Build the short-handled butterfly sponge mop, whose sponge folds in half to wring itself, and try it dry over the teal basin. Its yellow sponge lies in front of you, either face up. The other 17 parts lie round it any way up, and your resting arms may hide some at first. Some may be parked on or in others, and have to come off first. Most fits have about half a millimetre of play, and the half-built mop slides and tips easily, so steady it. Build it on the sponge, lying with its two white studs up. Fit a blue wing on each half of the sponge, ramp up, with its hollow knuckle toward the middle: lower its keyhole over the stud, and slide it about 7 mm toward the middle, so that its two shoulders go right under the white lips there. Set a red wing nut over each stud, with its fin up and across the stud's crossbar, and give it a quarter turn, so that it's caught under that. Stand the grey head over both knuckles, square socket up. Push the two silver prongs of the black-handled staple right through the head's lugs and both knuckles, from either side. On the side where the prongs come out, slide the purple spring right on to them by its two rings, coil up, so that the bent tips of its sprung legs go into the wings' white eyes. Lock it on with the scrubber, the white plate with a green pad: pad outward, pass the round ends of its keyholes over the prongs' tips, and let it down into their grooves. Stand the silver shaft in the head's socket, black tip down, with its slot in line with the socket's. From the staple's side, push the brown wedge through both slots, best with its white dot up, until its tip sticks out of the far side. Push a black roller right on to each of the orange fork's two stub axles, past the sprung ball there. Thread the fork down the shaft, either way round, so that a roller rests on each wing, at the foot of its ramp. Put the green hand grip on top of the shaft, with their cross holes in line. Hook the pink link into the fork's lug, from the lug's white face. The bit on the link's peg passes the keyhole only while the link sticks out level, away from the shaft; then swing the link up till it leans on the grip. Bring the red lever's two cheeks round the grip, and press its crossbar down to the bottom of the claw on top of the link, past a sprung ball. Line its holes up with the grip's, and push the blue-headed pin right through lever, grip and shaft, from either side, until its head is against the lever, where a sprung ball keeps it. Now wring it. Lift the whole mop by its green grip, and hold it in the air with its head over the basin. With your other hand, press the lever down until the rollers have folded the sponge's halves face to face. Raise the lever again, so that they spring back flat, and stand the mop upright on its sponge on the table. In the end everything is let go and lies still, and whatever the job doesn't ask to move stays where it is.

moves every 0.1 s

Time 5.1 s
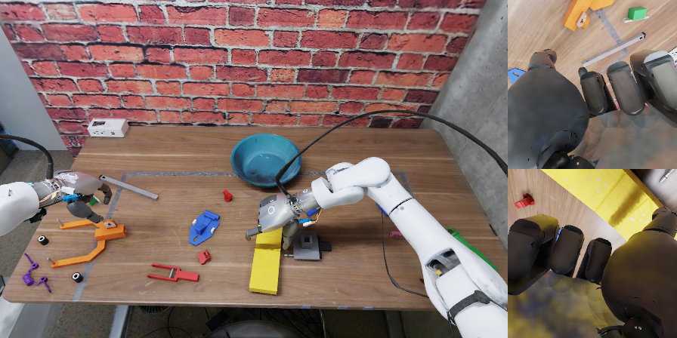C549 R510704364494600500597506478091e590636303 L399675369500600500492500600040e372616246

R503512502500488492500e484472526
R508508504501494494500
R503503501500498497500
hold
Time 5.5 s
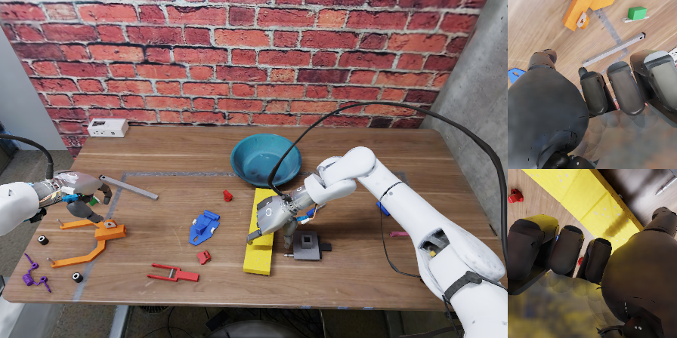C549 R512706365500600500599500486091e587630309 L399675369500600500492500600040e372616246

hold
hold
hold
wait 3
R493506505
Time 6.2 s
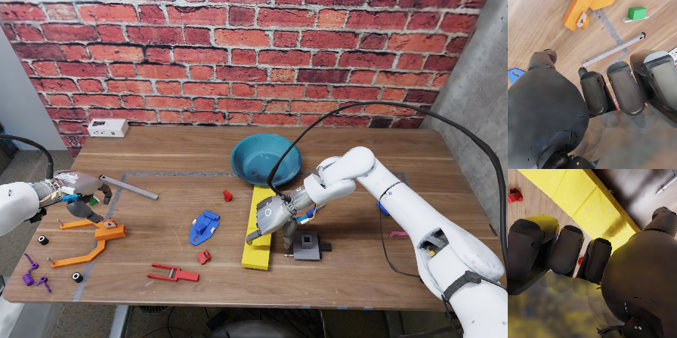C549 R511707365500600500599500486091e585629310 L399675369500600500492500600040e372616246

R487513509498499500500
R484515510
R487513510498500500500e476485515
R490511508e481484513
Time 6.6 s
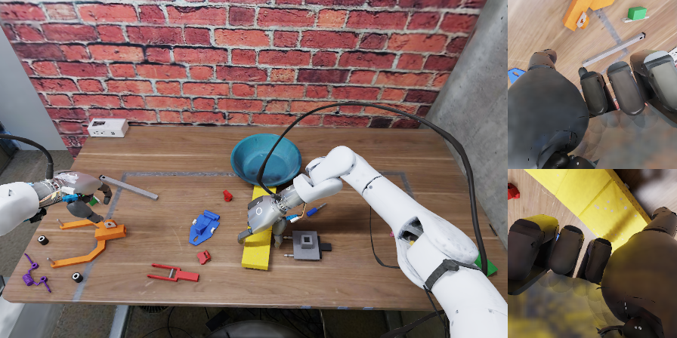C549 R505712368498600497599501487091e577627314 L399675369500600500492500600040e372616246

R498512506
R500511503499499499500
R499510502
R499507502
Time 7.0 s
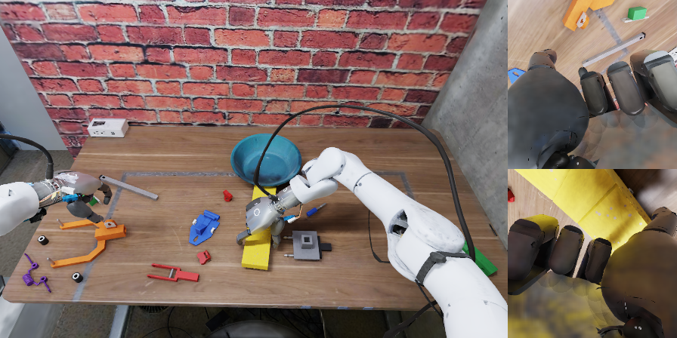C549 R504715370499600496599500487091e572624317 L399675369500600500492500600040e372616246

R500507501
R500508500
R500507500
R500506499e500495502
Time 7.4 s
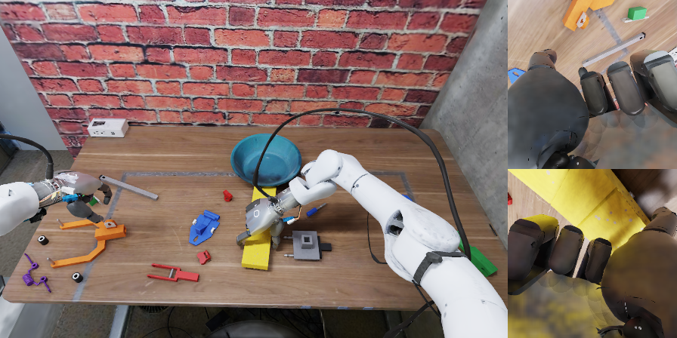C549 R503718370499600496599501487091e571625317 L399675369500600500492500600040e372616246

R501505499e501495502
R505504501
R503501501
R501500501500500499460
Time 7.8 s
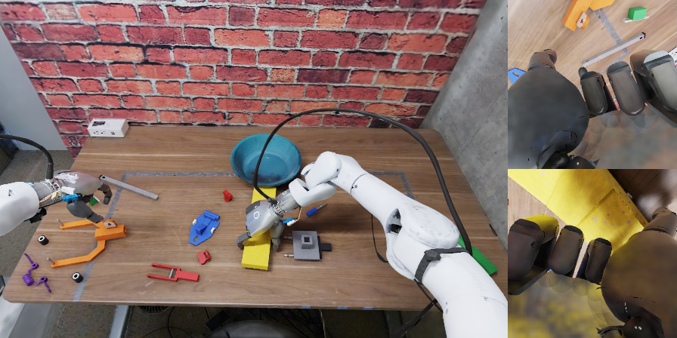C549 R504719370500600496599500487082e571623317 L399675369500600500492500600040e372616246

R500500501500500500460
R500500501501500500460
R500500500501500500460
R500500500500500500460
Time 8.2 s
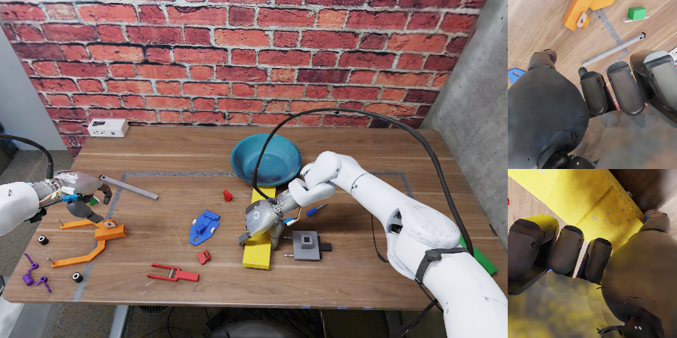C549 R504719370500600497599499488074e571623317 L399675369500600500492500600040e372616246

hold
hold
hold
hold
R500491500 L508494499505506500500
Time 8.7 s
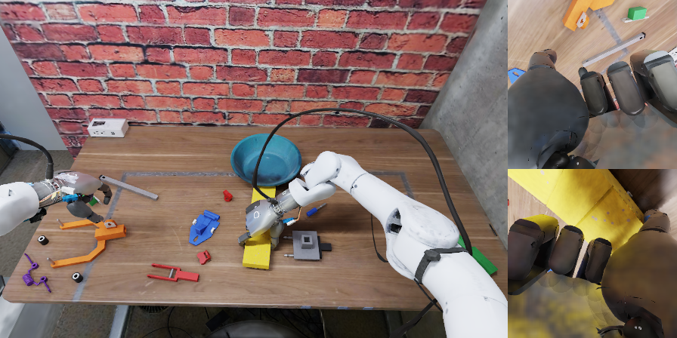C549 R504719370500600496599499488074e571623317 L399675369500600500492500600040e372616246

R500483500 L515487497510512500500
R499470501 L529482494515518499500
R499462503501501502490 L538480493518521499500e507523481
R501460504502501507490 L547479491518522499500e507522485
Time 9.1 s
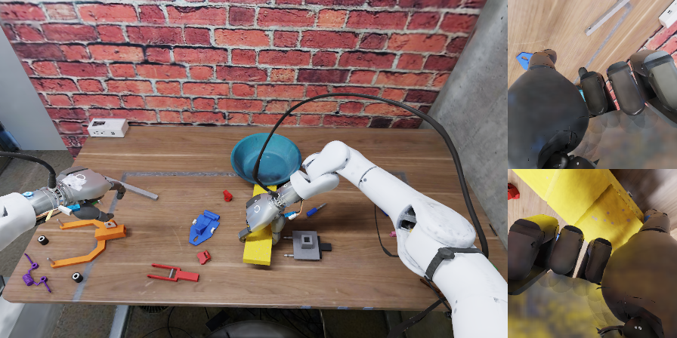C549 R505710369501600495599498487074e575621317 L410668368502598520516480597040e374622240

R505461504503501511490e534486495 L549477493518522498500
R508463503503501513490e536485492 L552475495519522498500
R510466502503500512490 L552478494518521499500
R509466501502501512490 L555480493517520499500
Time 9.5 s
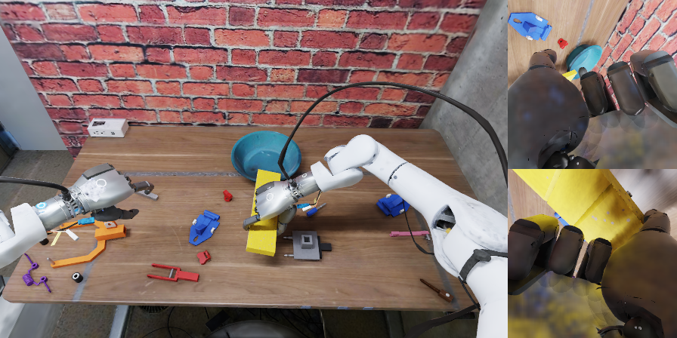C549 R508694370483599500598517487074e590617313 L432658364515588545546454576040e376628238

R508465502503501512490 L556479494516520499500
R507464503503501512490 L558480494516520499500
R508465502503501512490 L559480495516520499500
R508464502503501512490 L561481494515519499500
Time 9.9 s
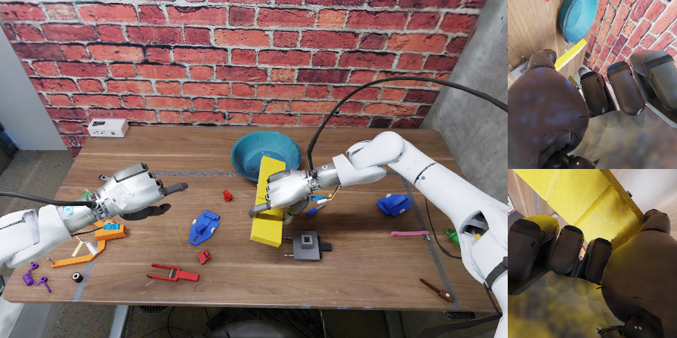C549 R511681370467594504593533487074e599615308 L455650362530576558562438548040e377630244

R508465502502501512490e519489489 L561480495515519499500e503506529
R507465502502501513490e517489490 L562480495515519499500e504505533
R509465502503501512490 L562480496514518499500
R510466502503501512490 L563480496514517499500
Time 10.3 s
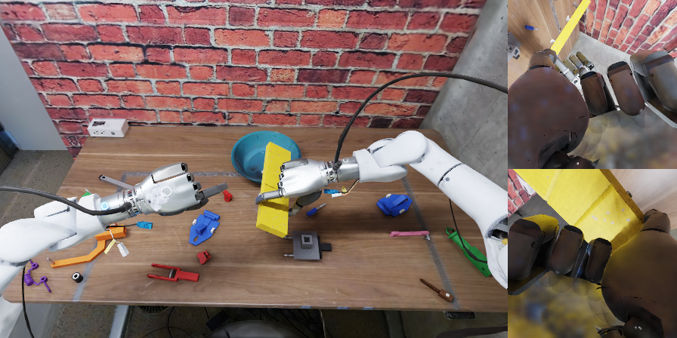C549 R514667370451587507586549487074e605612304 L478643360546563563570431518040e378632257

R508464502503501512490 L563481496514517500500
R508465502503501512490 L557482496512515499500
R508465502503501512490 L551482497510513499500
R507469502502501511490 L539487497507510499500
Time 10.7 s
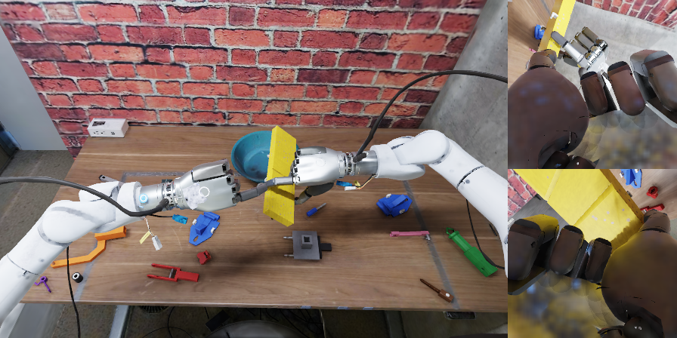C549 R517654370438578510577563488074e609611300 L499637358558553562571430494040e384637271

R506473502502501509490 L530489498505507499500
R505479501502501507490 L516494500503503499500
R504483501502501506490 L506498500
R502490500501500504490
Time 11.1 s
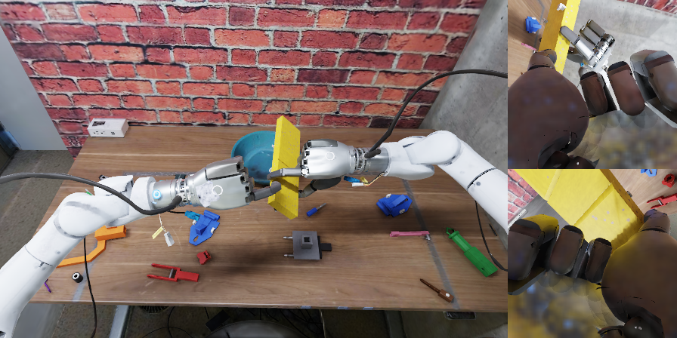C549 R519648371432573513572569489074e611610298 L504635357561550561570430488040e387639275

R500494500
R500497501
R499497501
R499497501
R499497501
R500497501
R500497501
R500497501
R500497501
R499497500
R499497500
R499497500
R500497500
R500497500
R500498501
R500498501
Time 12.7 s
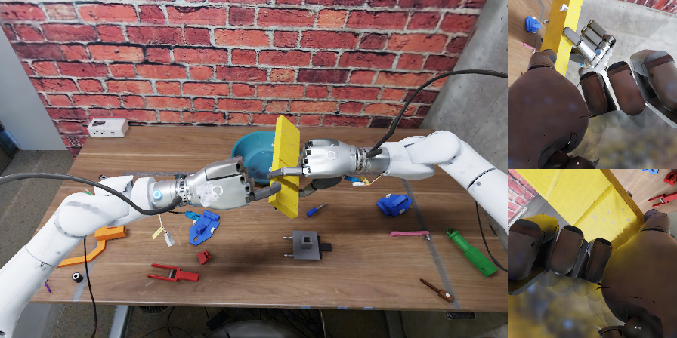C549 R519647371431572512571570489074e611610298 L504635357561550561570429488040e387639275

R499498500
R499497500
R499497500
R500497500
R500497500
R500497500
R500498500
R500498500
R500498500
hold
L491489504499499500500
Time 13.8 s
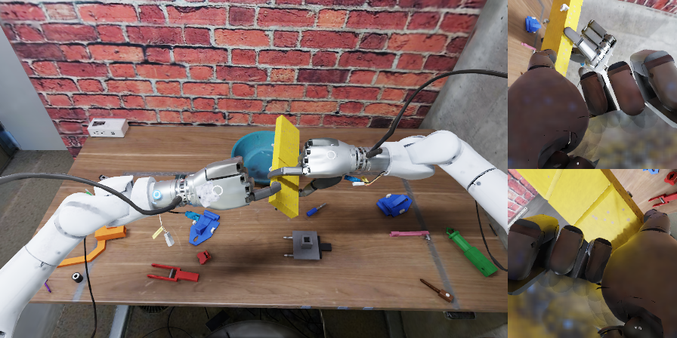C549 R519647371431572513571570489074e611610298 L504635357561550561570429489040e387639276

L483479508
L489483534500497501500
L501493555499496500500
L514504555499497500500
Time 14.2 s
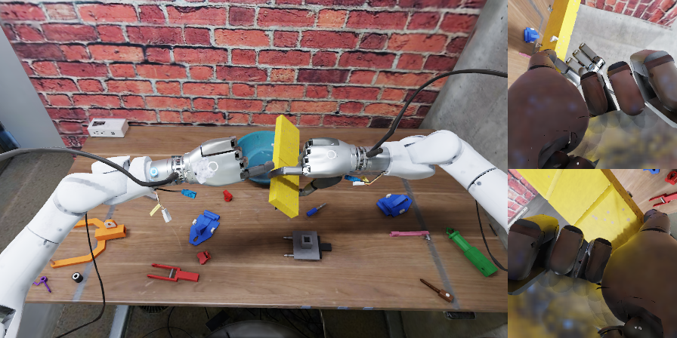C549 R519647371431571513571570489074e611610298 L502633371558552562571429493040e390637284

L520508546500498499500
L520508532
L516506524
L509501513
